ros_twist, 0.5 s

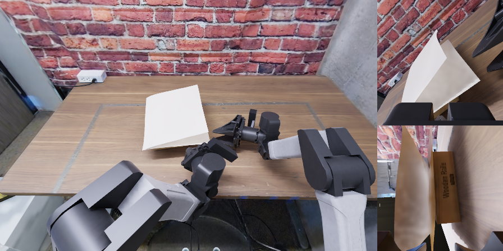R 496 -48 68, 39 91 -12, -6 -10 -99, 43. L 417 58 80, 98 11 -17, -3 -74 -67, 0. Camera 28 47 610, 70 1 -72, 1 -100 -1

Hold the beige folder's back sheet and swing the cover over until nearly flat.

right_twist: {linear: {x: 0.024, y: 0.061, z: 0.004}, angular: {x: 0.00, y: -0.01, z: 0.01}}
right_gripper: {position: 0.033}
left_twist: {linear: {x: 0.012, y: 0.000, z: 0.008}, angular: {x: 0.01, y: -0.03, z: 0.00}}
left_gripper: {position: 0.000}
